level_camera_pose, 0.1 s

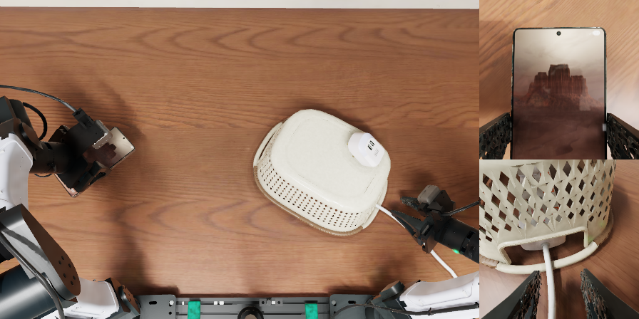R 355 841 178, -62 53 57, 68 1 74, 34. L -291 786 264, 37 89 27, 67 -5 -74, 74. Camera 893, 1 95 32, 100 -1 0
R589710295438553557568501574034 L427696316537589527567495426074

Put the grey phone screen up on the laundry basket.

R589710295437553557568501574034 L435691316538589527560499420033
